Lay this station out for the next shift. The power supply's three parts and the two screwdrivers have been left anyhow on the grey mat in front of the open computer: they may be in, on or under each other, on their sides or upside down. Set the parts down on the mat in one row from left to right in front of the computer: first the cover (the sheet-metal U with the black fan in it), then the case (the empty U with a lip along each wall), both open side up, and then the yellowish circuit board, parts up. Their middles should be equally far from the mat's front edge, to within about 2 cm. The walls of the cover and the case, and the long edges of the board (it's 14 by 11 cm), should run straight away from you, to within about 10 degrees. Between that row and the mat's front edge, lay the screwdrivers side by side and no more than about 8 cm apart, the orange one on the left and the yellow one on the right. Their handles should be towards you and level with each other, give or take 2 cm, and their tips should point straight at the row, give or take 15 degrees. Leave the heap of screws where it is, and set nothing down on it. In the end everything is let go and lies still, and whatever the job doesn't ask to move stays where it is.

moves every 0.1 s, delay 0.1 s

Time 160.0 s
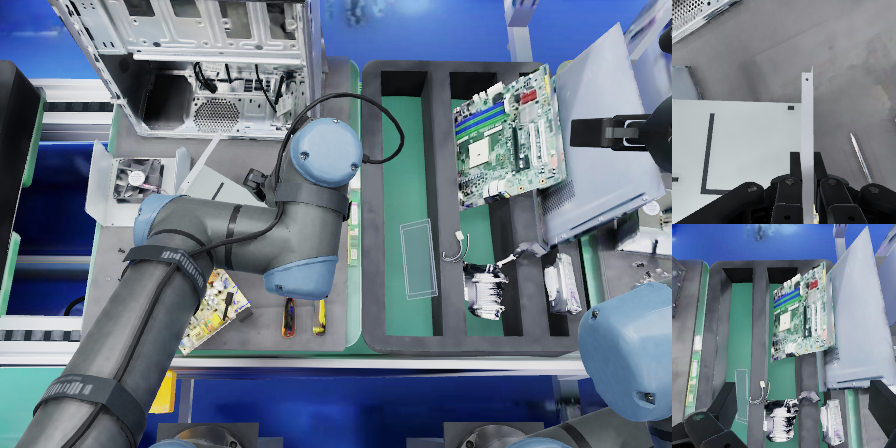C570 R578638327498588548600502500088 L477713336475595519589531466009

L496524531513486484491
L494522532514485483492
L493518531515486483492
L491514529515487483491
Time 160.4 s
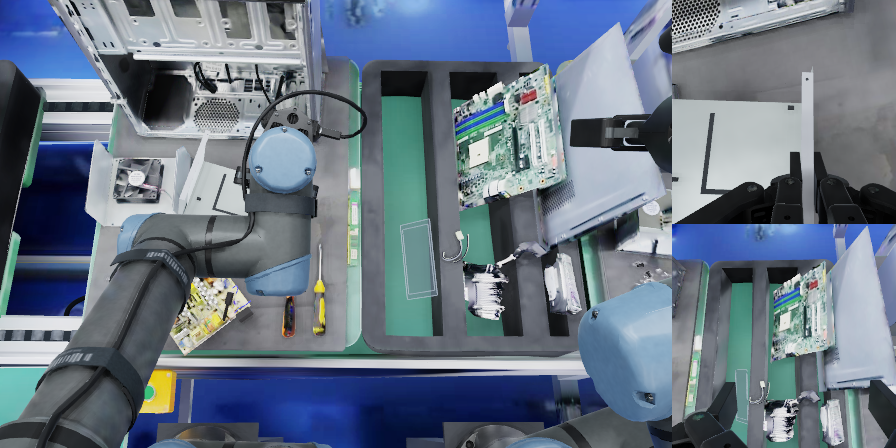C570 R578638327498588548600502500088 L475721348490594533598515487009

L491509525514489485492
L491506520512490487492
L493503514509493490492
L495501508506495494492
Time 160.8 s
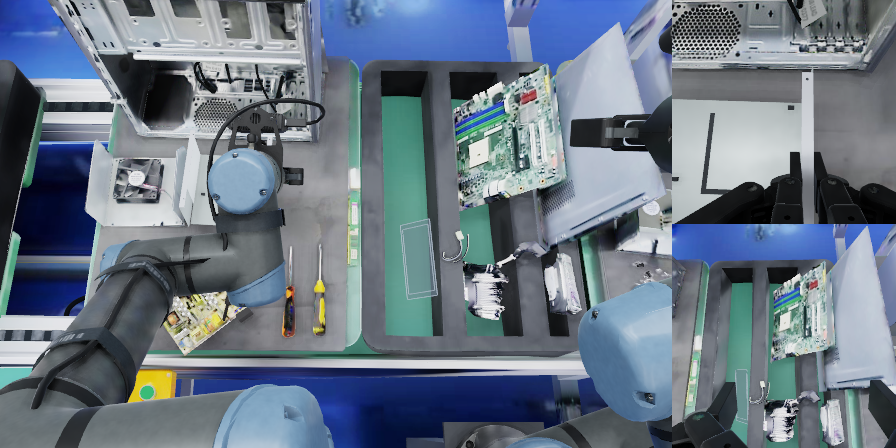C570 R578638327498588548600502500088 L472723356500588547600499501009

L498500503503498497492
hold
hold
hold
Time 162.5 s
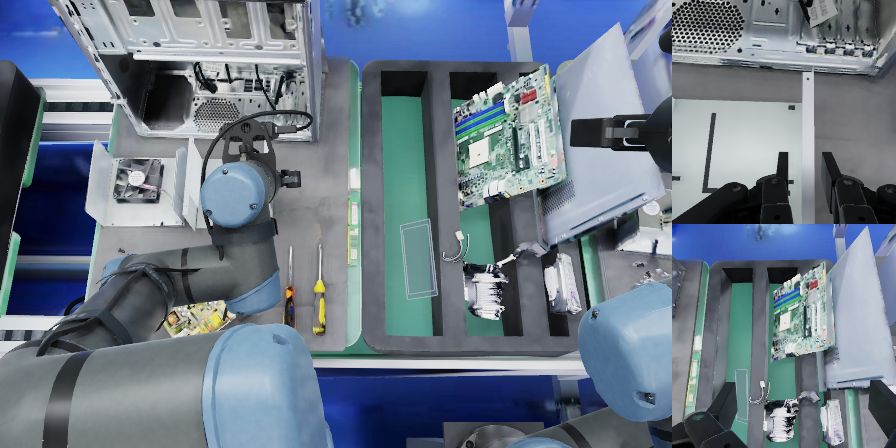C570 R578638327498588548600502500088 L471726355502587549600497502024

L500485492
L500489493
L499489494
L499489493
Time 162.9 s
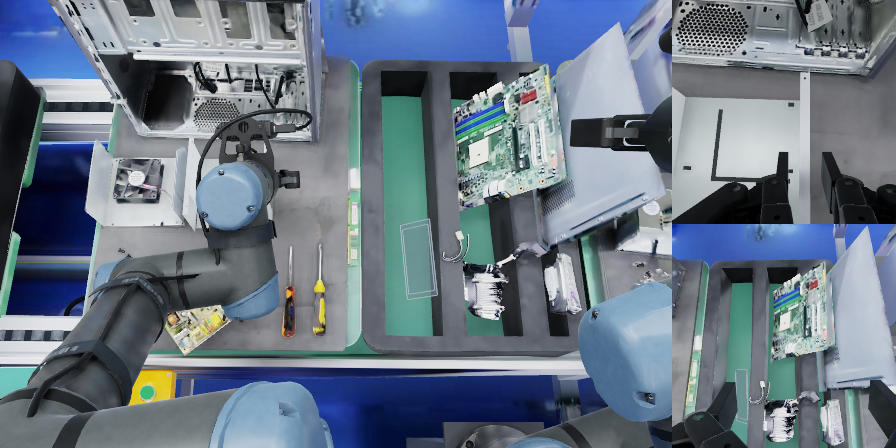C570 R578638327498588548600502500088 L471722353502587549600497502024

L499486492
L500486491
L500489493
L500491495500500500540
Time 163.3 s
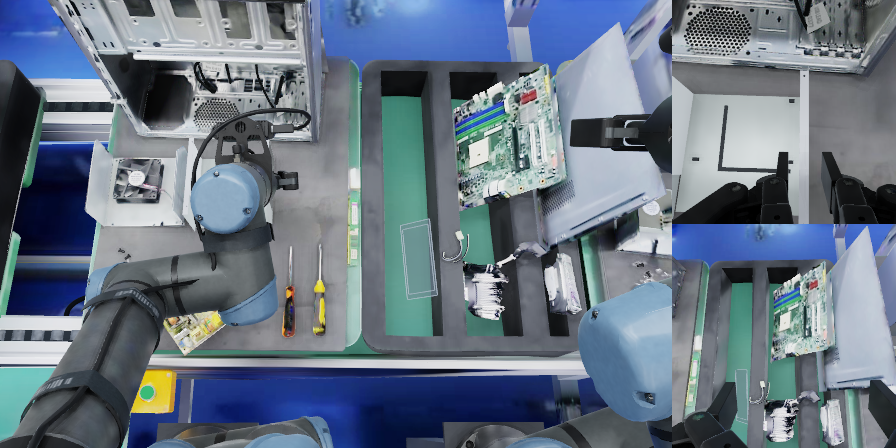C570 R578638327498588548600502500088 L471717350502587549600497502024

L500494496500500500540
L500496497500500500540
L500498499501500500531
L500500500500500500519
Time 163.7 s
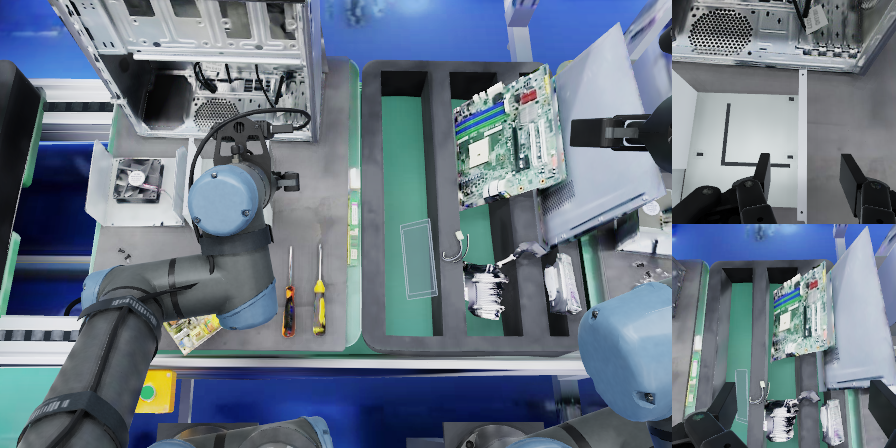C570 R578638327498588548600502500088 L471715349502587549600497502062

L500500500500500500507
hold
hold
hold
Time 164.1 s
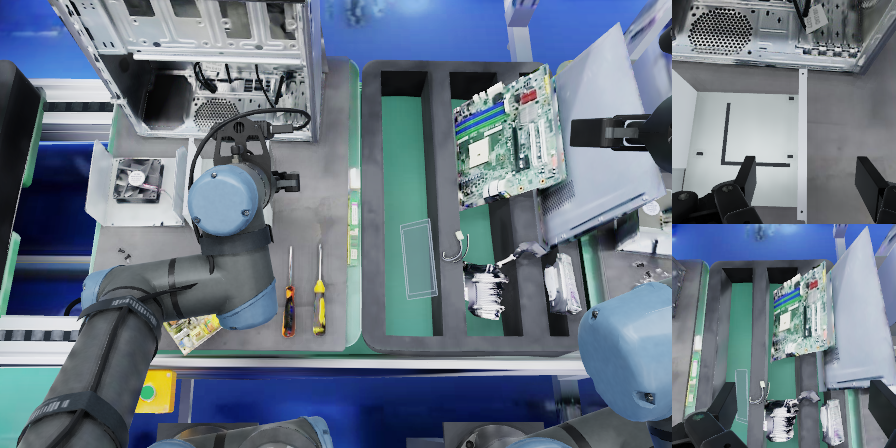C570 R578638327498588548600502500088 L471715349502587549600497503069

L496502497499499500500
L485505490496495499500
L470510478491489499500
L458514465487483498500
L452517453484479497500
L452518443482477495500
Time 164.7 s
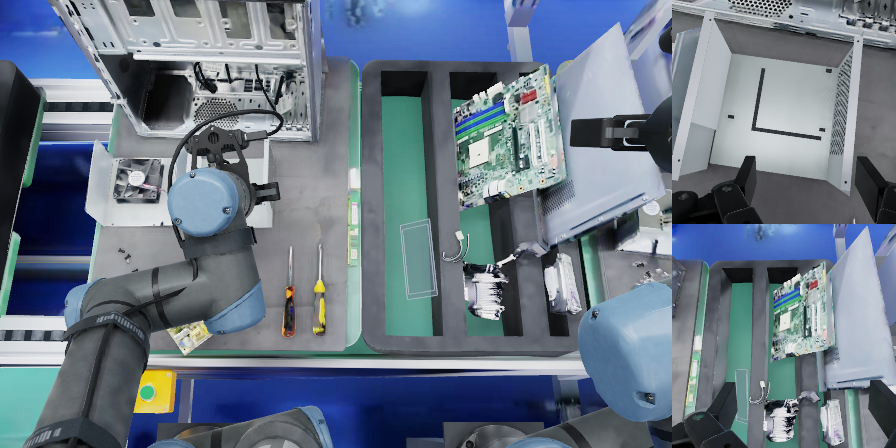C570 R578638327498588548600502500088 L458720338496593536598496521069

L456518437481476495500
L464517434481476494500
L473514436482478494500
L482511443485481494500
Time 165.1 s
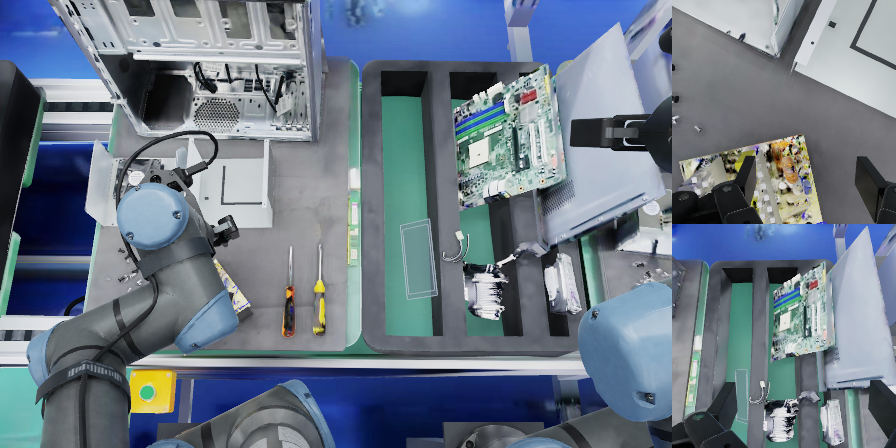C570 R578638327498588548600502500088 L444726315496599512587498549069

L490508456488485496500
L495505472493490497500
L498502487497495499500
L499501496
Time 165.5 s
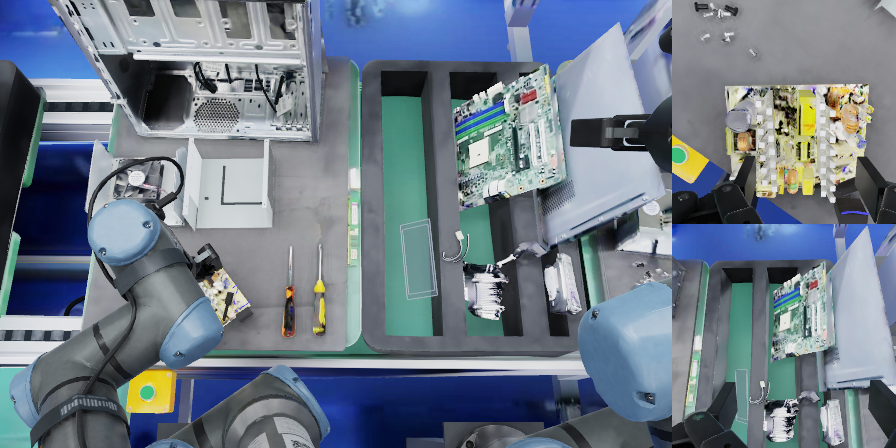C570 R578638327498588548600502500088 L441728303499600501579500561069

hold
hold
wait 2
L500506500
L500512500
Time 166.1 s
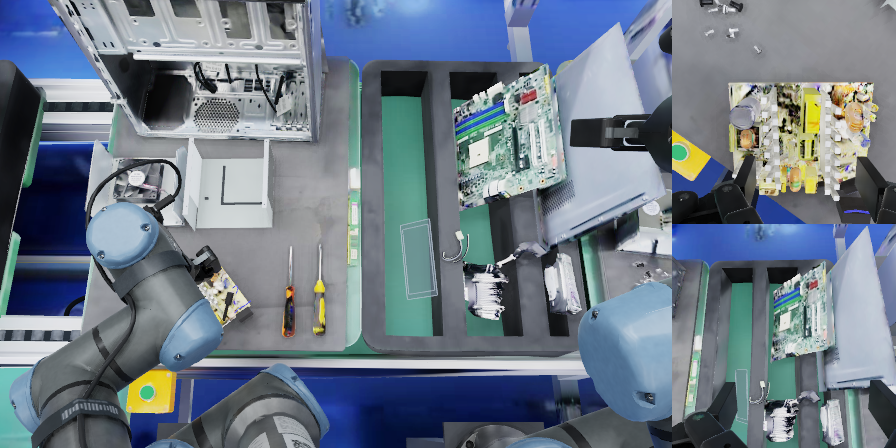C570 R578638327498588548600502500088 L441729303499600501579500562069

L500516500
L500516500499501500500
L499514500
L499513500
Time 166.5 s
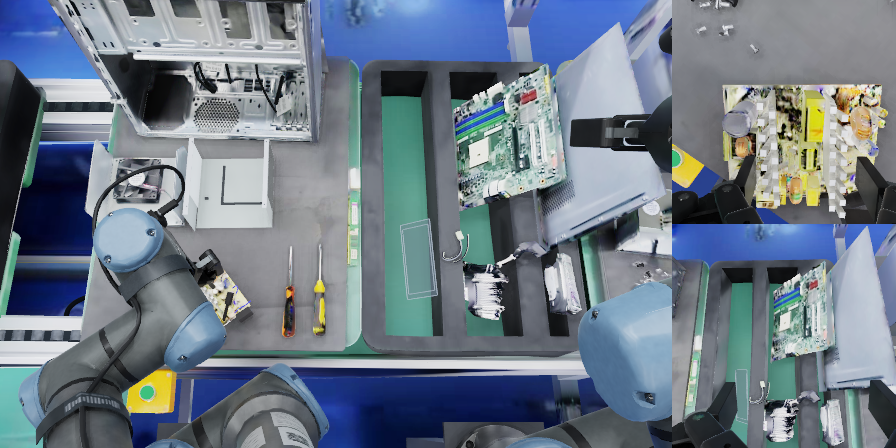C570 R578638327498588548600502500088 L441734303499600500579501561069

L499511500
L500511500
L500510500
L500508500
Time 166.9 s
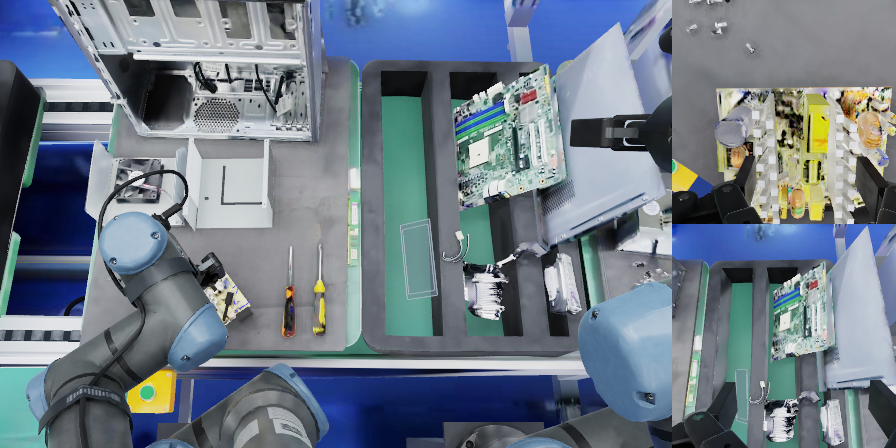C570 R578638327498588548600502500088 L441738303499600500579501561069

L499506500500500500491
L499506500501500500491
L500505500501500500491
L500502500500500499460
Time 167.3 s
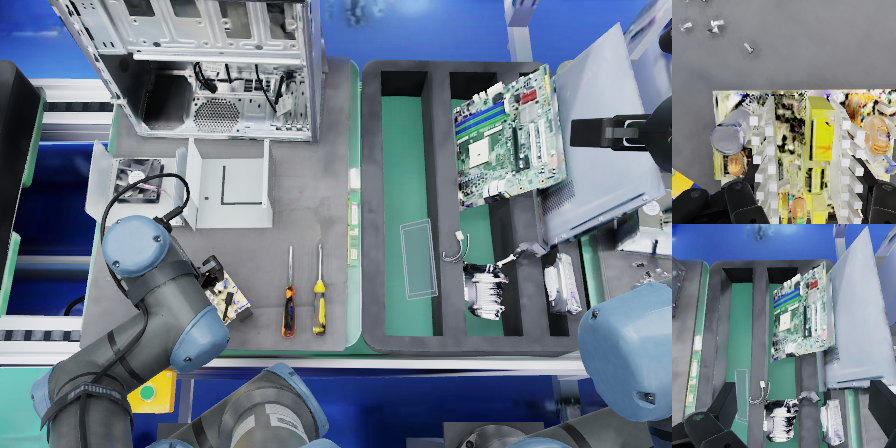C570 R578638327498588548600502500088 L441741303499600500579500561060

L500499500500500499460
L500497500500500500460
L500496501500500500460
L500491501500500500460
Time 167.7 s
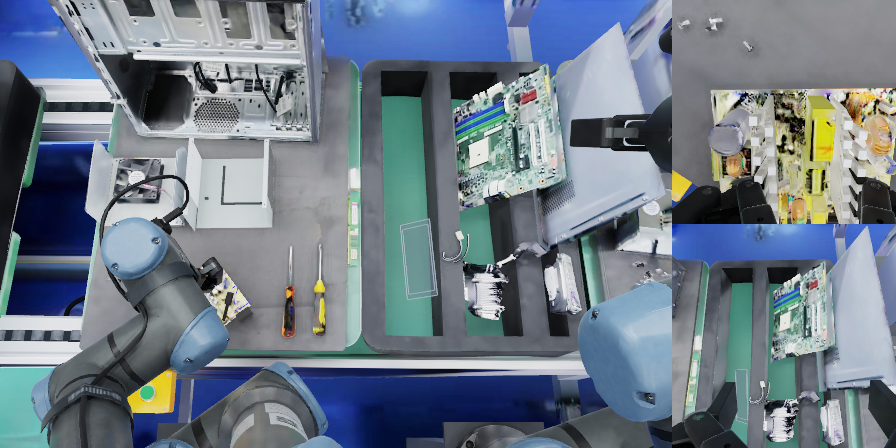C570 R578638327498588548600502500088 L441740302500600500579500561050

L499486501500500500460
L499485501
L499491501
L499496501
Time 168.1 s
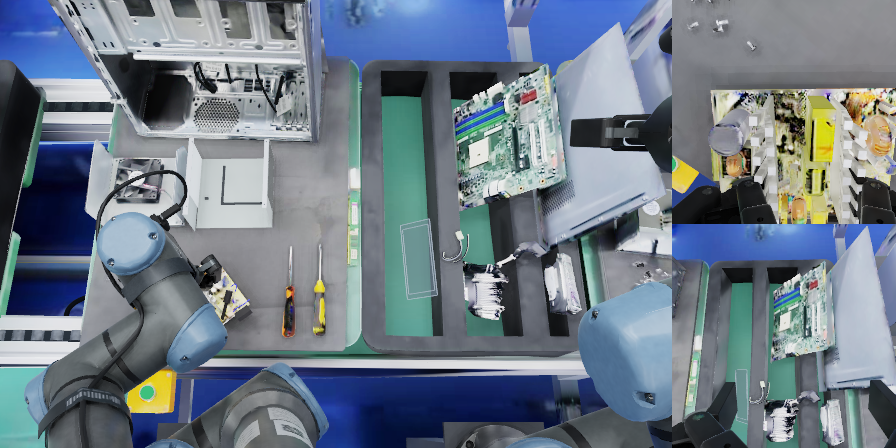C570 R578638327498588548600502500088 L441736302500600500579500561050

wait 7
L502499501
L506498504500498500490
L513495508500496500490
L521492512500493500490
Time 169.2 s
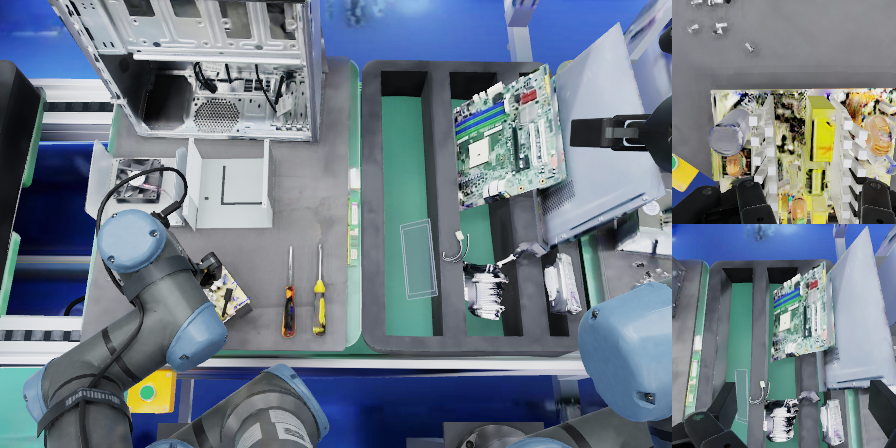C570 R578638327498588548600502500088 L443735304500600500578500563050

L528489514500492500490
L535488515500490500490
L540486515500490500490
L545485514500489500490
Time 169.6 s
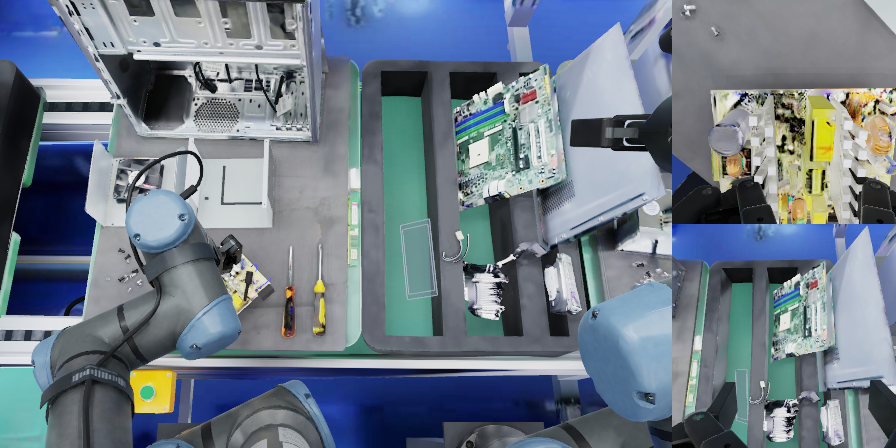C570 R578638327498588548600502500088 L454731309500600500570500571050

L548484512500489500490
L550485509500488500490
L550486506500489500490
L547487503500489500490
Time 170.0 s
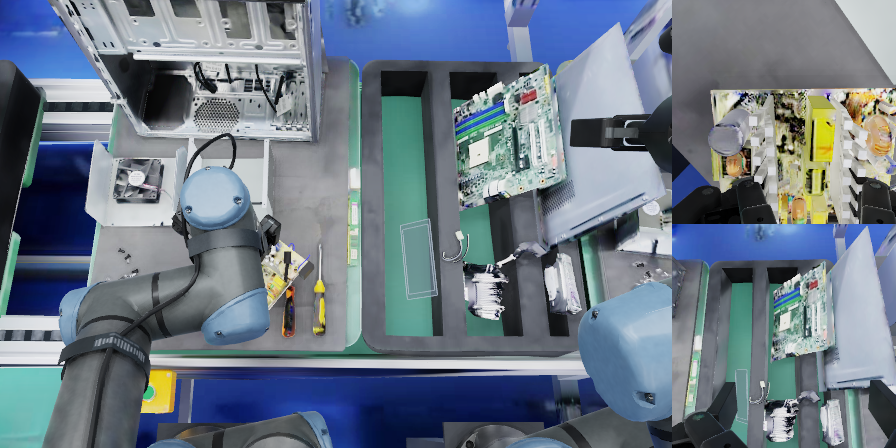C570 R578638327498588548600502500088 L472725313499600500559500580050

L543488500500491500490
L537490498500492500490
L529492498500494500490
L518495498500496500490
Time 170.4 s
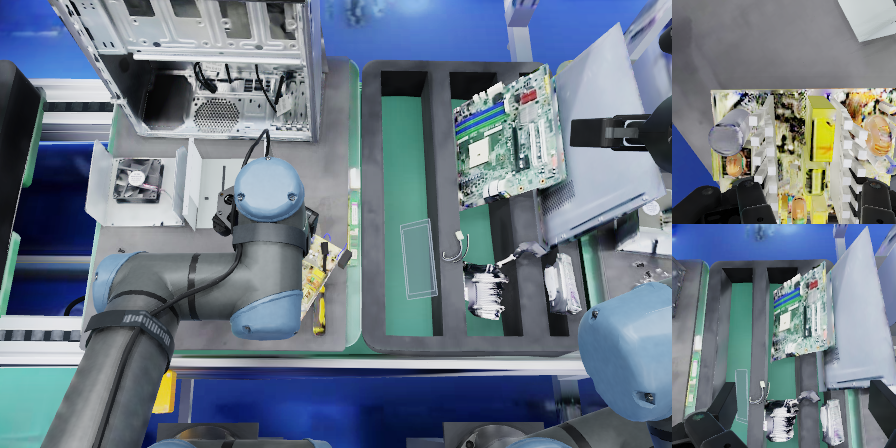C570 R578638327498588548600502500088 L485721313499600500551500586050

L507498499
hold
hold
hold
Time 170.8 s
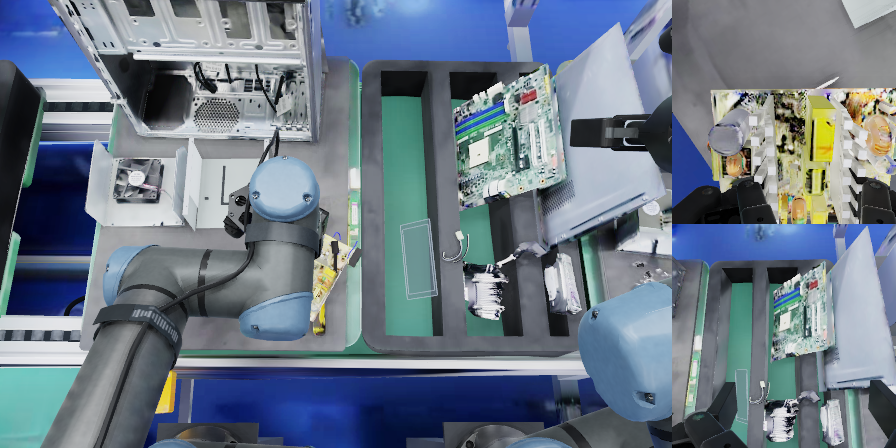C570 R578638327498588548600502500088 L487720313499600500549500587050

hold
L501501506500498500490
L502502522500493500490
L504505544500485500490
L505511563500478500490
L506520574500474500490
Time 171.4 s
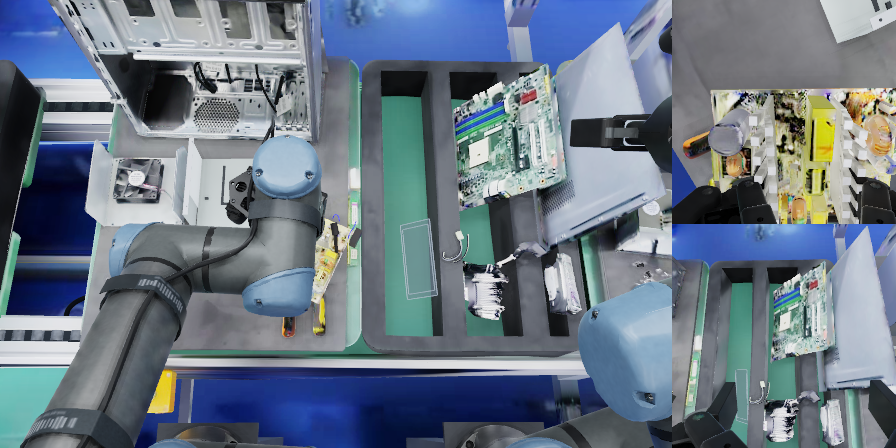C570 R578638327498588548600502500088 L488722326499600500535500594050

L507528577499474500490
L506533571499476500490
L505531557500480500490
L504523536500486500490
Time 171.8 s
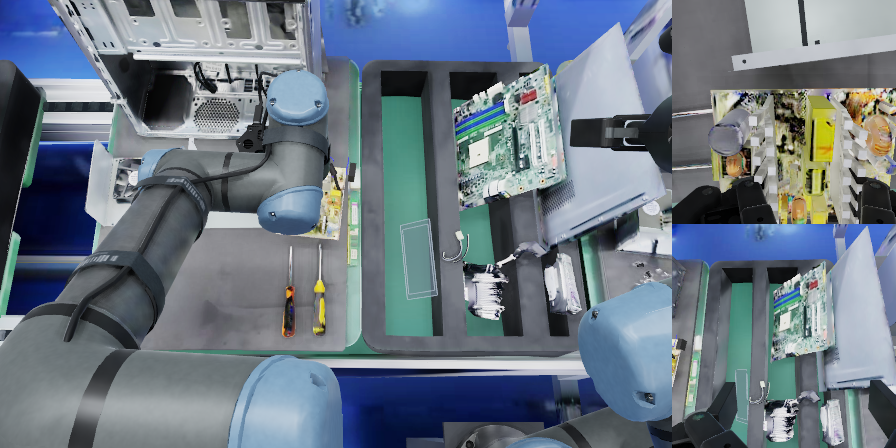C570 R578638327498588548600502500088 L490733351499600500506501600050

L502511517500494500490
L501503504
hold
hold
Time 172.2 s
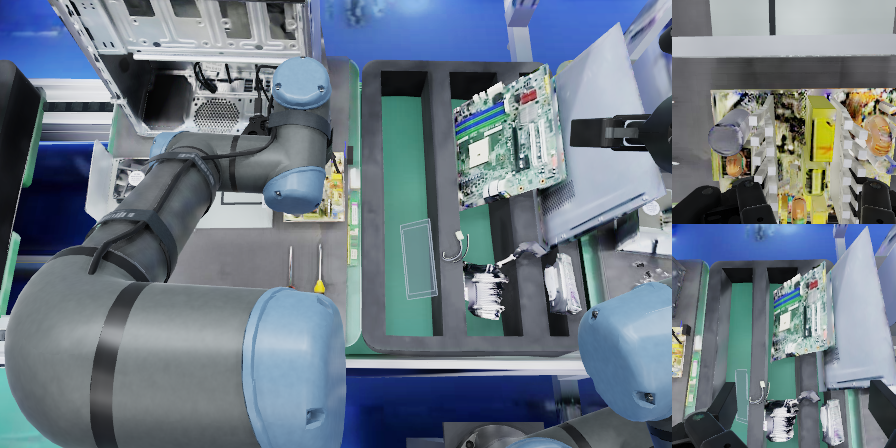C570 R578638327498588548600502500088 L490735355499600500500500600050

hold
L500507500
L500512500
L500512500
L500508499
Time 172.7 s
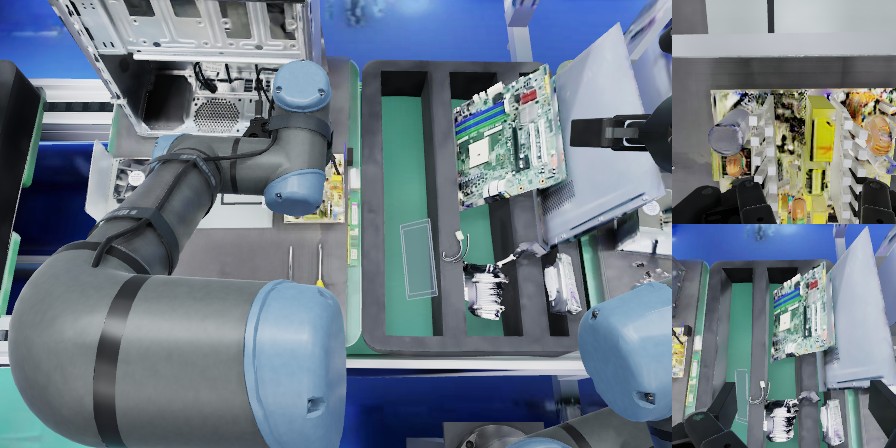C570 R578638327498588548600502500088 L490738356499600500500500600050

L500506499
L500506499500500500516
L500504500500500500516
L500502500500500500516
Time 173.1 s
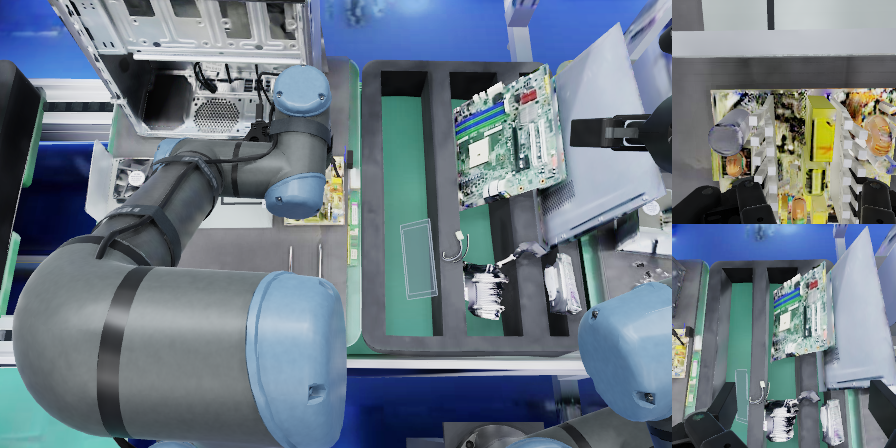C570 R578638327498588548600502500088 L490740355499600500500500600054

L500501500500500500511
L500495500
L500489500
L500483500
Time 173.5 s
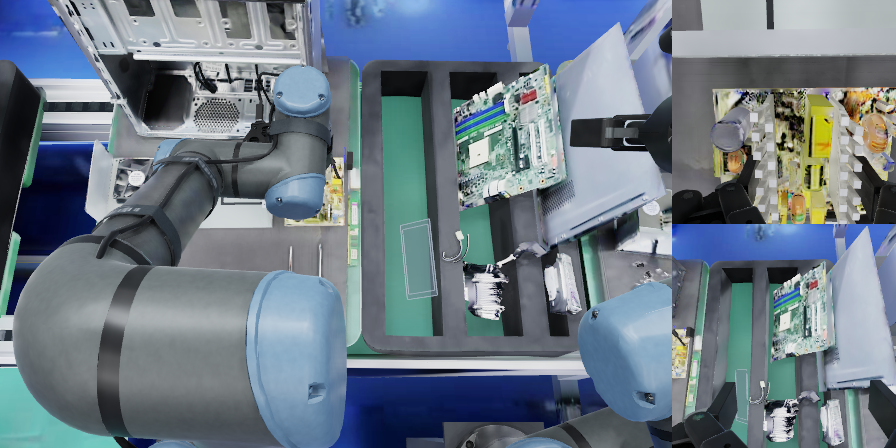C570 R578638327498588548600502500088 L490738355499600500500500600065

L500482500
L500483500
L500483500
L500483501
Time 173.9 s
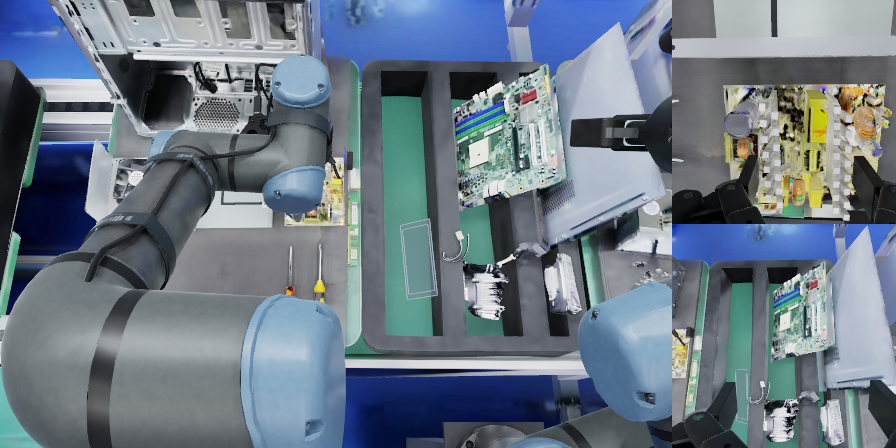C570 R578638327498588548600502500088 L490732355499600500500500600065

L500485501
L500491500
L500497500
hold
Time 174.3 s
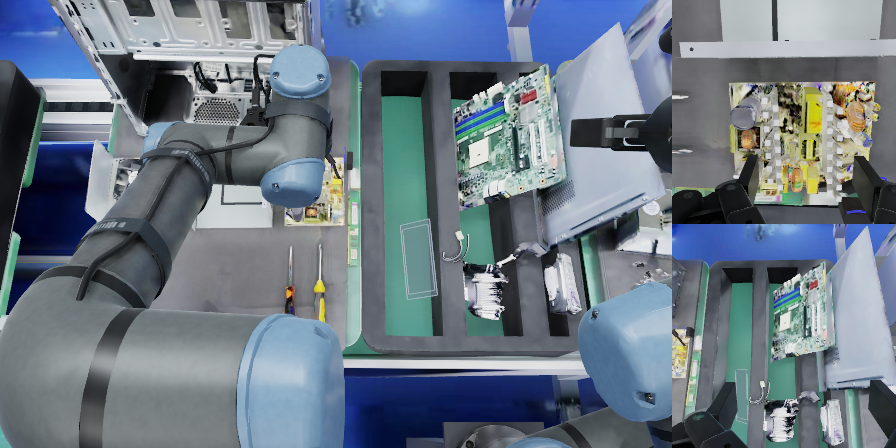C570 R578638327498588548600502500088 L490729355499600500500500600065

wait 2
L501492499
L501471497
L501442492
L500420485
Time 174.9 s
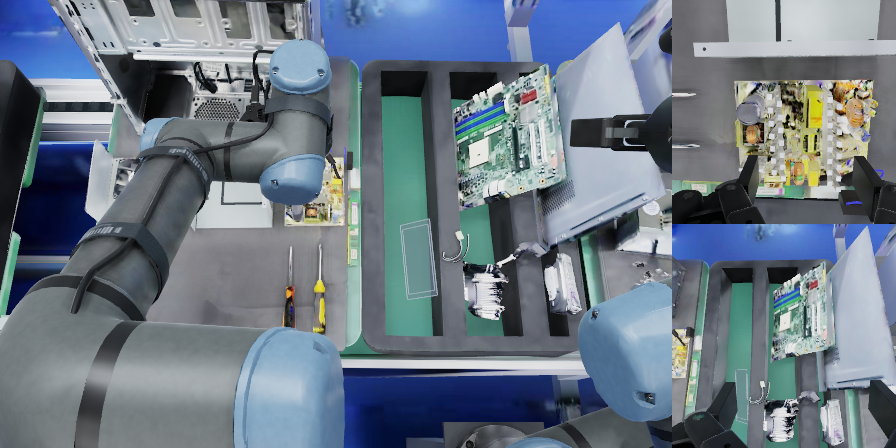C570 R578638327498588548600502500088 L490720354499600499500501600065

L500415477
L499424475
L500447480
L500474490
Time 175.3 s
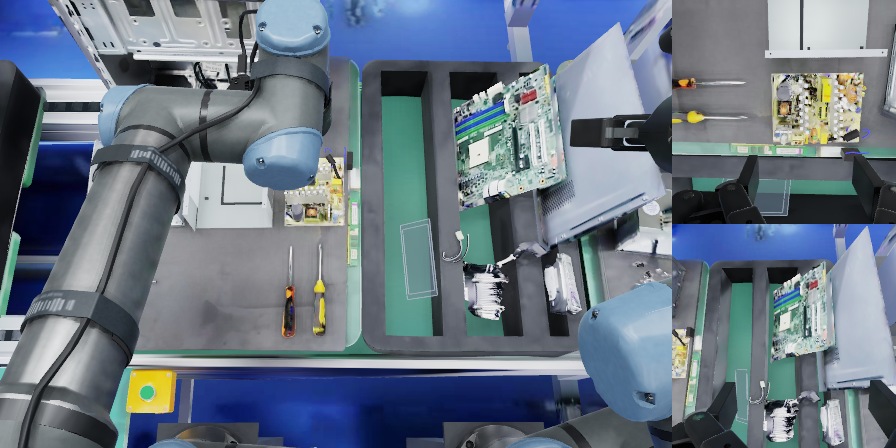C570 R578638327498588548600502500088 L490693346499600500500500600065

L500493497
hold
hold
hold
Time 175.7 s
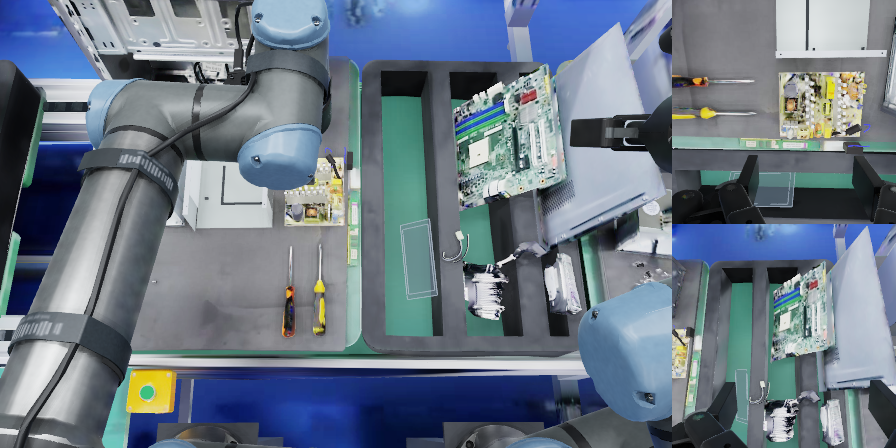C570 R578638327498588548600502500088 L490691345499600500500500600065

hold
hold
hold
hold
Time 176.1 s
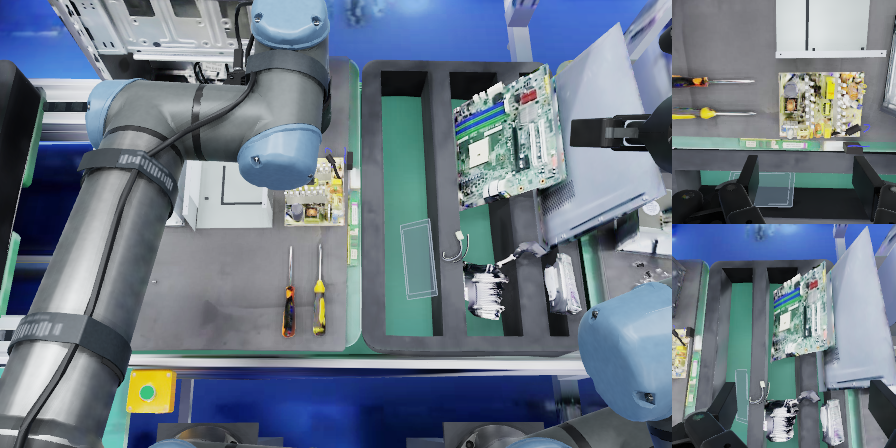C570 R578638327498588548600502500088 L490691345499600500500500600065

hold
hold
hold
hold
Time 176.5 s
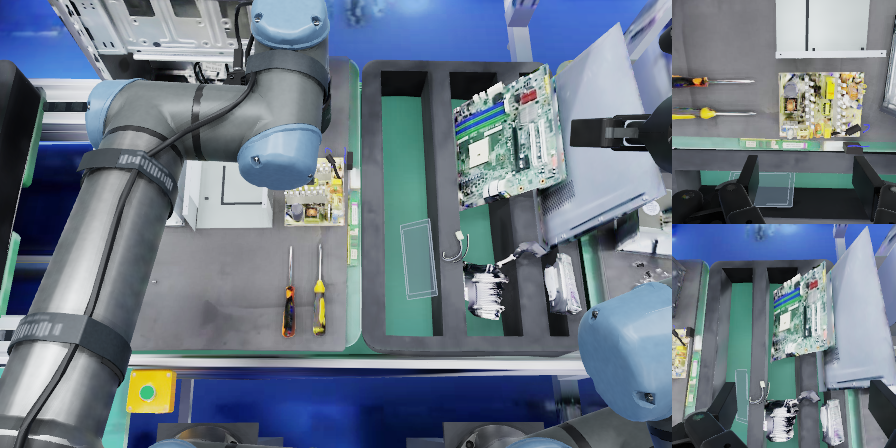C570 R578638327498588548600502500088 L490691345499600500500500600065

hold
hold
hold
hold
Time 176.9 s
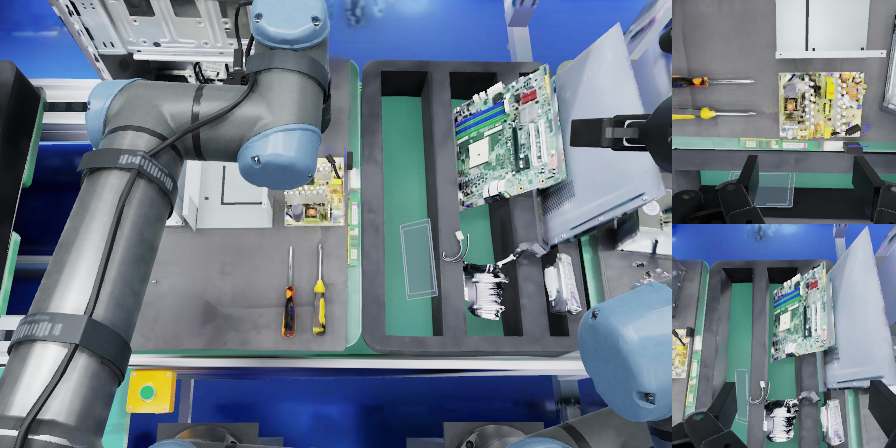C570 R578638327498588548600502500088 L490691345499600500500500600065

done
